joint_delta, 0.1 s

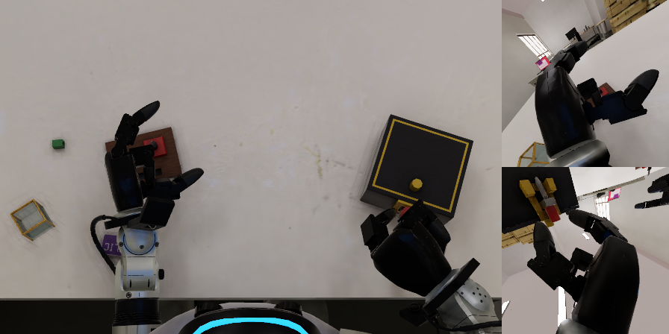R joints 50 -52 -18 -32 -103 -13 -38, 205 -233 75, 79 -31 -53, 35 93 -1, 37, tips 4 63 132, 1 109 128, -40 44 61. L joints 11 -2 -1 -8 17 -10 14, 320 94 114, 58 -81 -1, -71 -50 -49, 94, tips -11 -29 130, -12 -142 133, -41 -42 56. Camera 0 -15 874, 34 0 -94, -2 -100 -1

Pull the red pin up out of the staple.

R482476537524510534505496t500500500i500500500
